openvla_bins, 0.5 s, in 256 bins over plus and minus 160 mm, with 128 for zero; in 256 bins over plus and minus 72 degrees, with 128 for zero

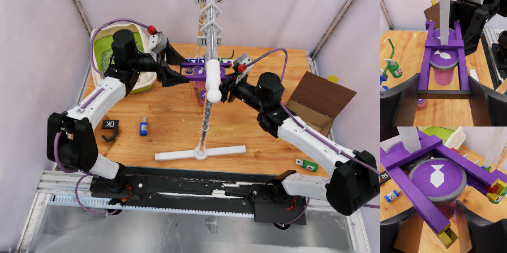R 92 -153 800, -74 -57 36, 67 -66 34, 40. L -14 -181 754, 100 1 1, -1 89 -46, 64. Camera 921, 1 -46 -89

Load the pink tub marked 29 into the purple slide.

128 129 129 128 128 127 152 128 128 128 128 128 128 139
